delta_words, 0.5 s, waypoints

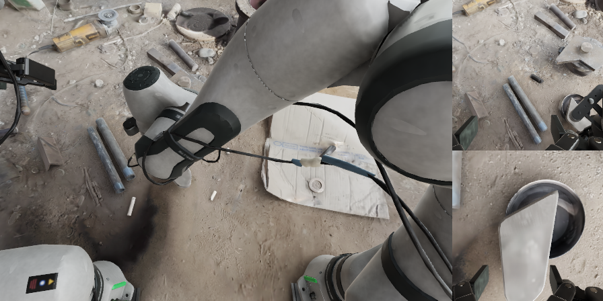R -140 675 331, 0 100 0, 74 0 67, 76. L -362 360 340, -2 87 49, 100 1 2, 89. Camera 759, 3 87 49, 100 -4 0

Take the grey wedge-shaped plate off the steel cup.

R left 3 down 19 away 15 tipaway 0 open 13
